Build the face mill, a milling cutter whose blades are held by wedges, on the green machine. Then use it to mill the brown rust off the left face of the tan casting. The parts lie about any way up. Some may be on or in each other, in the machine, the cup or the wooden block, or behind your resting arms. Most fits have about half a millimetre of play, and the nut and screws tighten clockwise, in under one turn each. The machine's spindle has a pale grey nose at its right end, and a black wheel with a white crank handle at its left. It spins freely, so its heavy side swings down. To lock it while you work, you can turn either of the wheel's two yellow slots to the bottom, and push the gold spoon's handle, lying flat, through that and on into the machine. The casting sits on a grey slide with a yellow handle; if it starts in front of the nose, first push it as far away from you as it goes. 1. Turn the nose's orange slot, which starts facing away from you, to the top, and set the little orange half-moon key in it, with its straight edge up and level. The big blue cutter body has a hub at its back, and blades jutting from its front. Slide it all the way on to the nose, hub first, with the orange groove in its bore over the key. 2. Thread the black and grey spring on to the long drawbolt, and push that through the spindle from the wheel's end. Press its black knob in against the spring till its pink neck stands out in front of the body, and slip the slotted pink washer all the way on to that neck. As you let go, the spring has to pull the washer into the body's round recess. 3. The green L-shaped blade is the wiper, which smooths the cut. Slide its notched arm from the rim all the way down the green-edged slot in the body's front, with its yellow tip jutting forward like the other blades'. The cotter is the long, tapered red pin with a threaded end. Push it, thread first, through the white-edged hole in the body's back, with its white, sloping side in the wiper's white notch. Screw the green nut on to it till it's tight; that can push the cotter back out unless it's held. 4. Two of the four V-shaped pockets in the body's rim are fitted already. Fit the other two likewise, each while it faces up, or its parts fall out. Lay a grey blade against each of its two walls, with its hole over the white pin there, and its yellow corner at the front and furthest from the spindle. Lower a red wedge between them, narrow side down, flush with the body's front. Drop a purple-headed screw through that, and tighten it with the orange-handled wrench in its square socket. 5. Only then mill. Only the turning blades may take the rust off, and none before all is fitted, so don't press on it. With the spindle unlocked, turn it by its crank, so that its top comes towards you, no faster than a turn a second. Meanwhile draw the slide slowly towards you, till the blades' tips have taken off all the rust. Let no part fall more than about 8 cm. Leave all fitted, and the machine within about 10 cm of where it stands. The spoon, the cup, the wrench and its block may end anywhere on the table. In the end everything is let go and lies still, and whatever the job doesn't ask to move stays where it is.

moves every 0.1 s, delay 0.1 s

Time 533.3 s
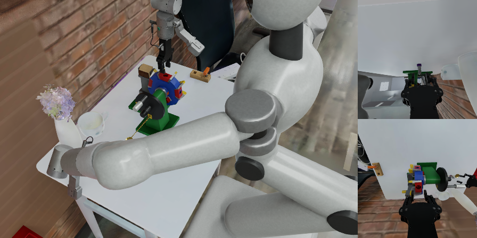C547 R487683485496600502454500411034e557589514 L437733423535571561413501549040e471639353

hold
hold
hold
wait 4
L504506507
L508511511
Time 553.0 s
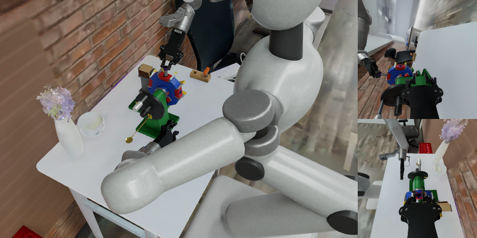C547 R486681482463570439412494546019e589620537 L496721446547524585516592465031e475645342

R500504500
R500503500
R500504500
R500504500
R500504500
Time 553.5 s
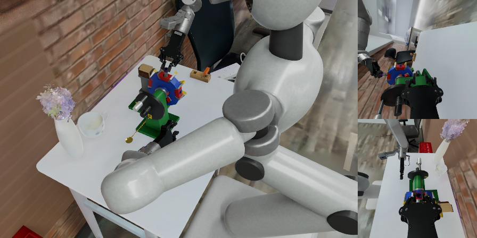C547 R486683482463570439412494546019e589620537 L496721446547524585516592465031e475645342

R500504500
R500504500
R500500500
hold
hold
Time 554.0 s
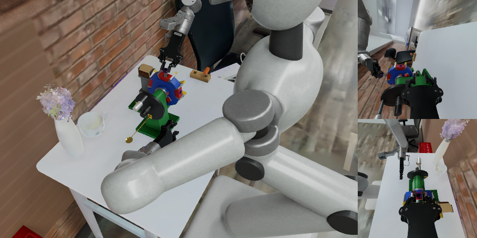C547 R486683482463570439412494547019e589620537 L496721446547524585516592465031e475645342

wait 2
R501500500
R502500501
R502500501
hold
R501502500
R501503500
R501504500
R501504500
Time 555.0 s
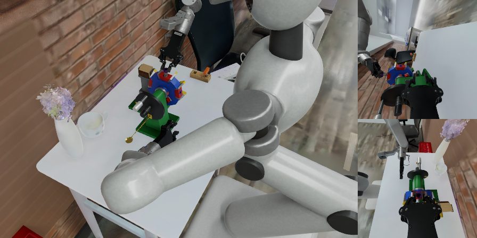C547 R486683483463570439412494547019e589620537 L496721446547524585516592465031e475645342

R501505500
R500500500
hold
hold
hold
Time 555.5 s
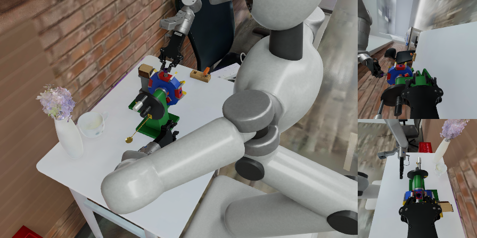C547 R486683483463570439412494547019e589621537 L496721446547524585516592465031e475645342

hold
R500500499500500501490
R499500499
R499501500
R500502500
R500503500
R500500500
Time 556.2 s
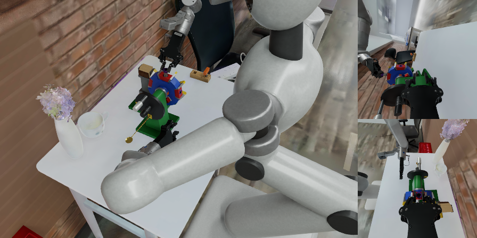C547 R486683482462569439412493546019e589621537 L496721446547524585516592465031e475645342

hold
R500499500
hold
R500498500
R500497500
R500496500499500499490
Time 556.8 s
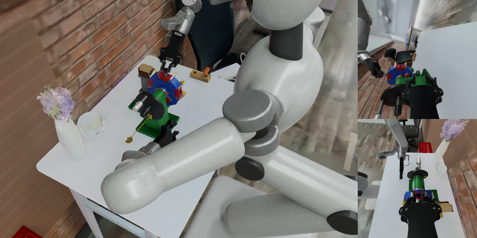C547 R486683483462570439412493547019e589621537 L496721446547524585516592465031e475645342

R500496500
R499497501
R498498501
R498498501
R498498500
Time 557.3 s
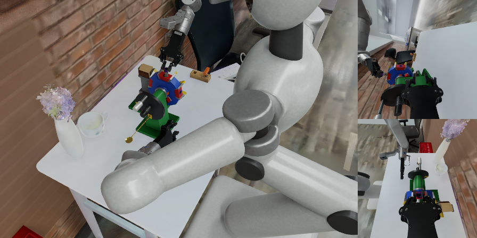C547 R487682483463570438412495546019e589620537 L496721446547524585516592465031e475645342

R498498500
R498499501
R499499501
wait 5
R500501500501500499490
R500502501
R500503500
R500503500
R500504500
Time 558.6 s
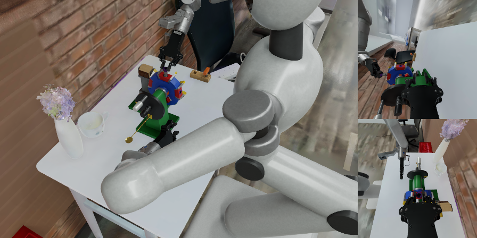C547 R486682483463570439412495547019e588620537 L496721446547524585516592465031e475645342

R500504500
R501505500
R501505500
R501505500
R500505500
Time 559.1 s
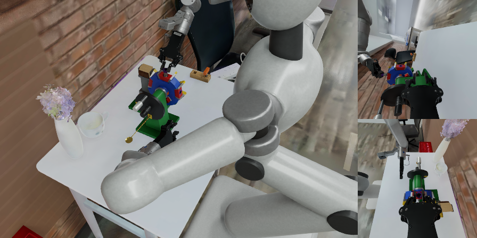C547 R486684483463570439412495547019e588621537 L496721446547524585516592465031e475645342

R500505500
R500506500
R500506500
R500506500
R500506500
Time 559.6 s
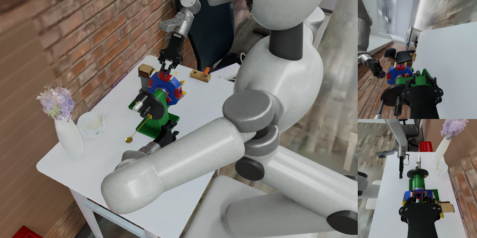C547 R486685483463570439412495547019e588621537 L496721446547524585516592465031e475645342

R500507501
R500507501
R501506500
R501505500
R501504500
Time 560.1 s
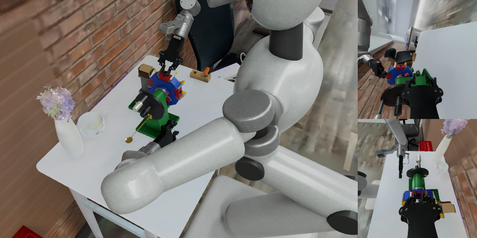C547 R486687483463570439412495547019e587622537 L496721446547524585516592465031e475645342

R501503500
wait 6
R500500500500500500514
R500500500500500500508
R500500500500500500506
hold
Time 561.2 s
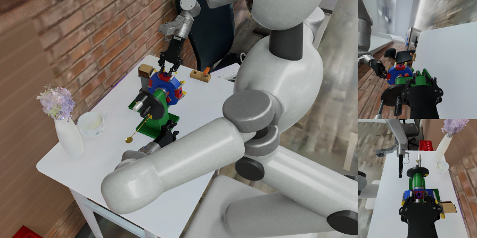C547 R486688483464570439412495547027e587622537 L496721446547524585516592465031e475645342

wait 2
R502495504
R504491507
R506485514
R508480517
R504486512
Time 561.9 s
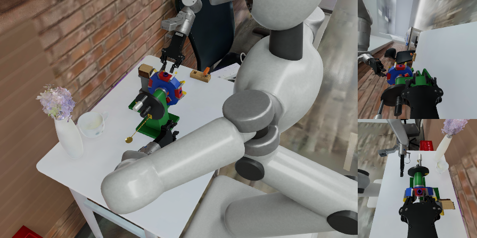C547 R489685486465570438411496546027e590621537 L496721446547524585516592465031e475645342

R500494506
R500499502
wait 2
R510505508504500498507
R521510514509500496507
R527512516510501494509
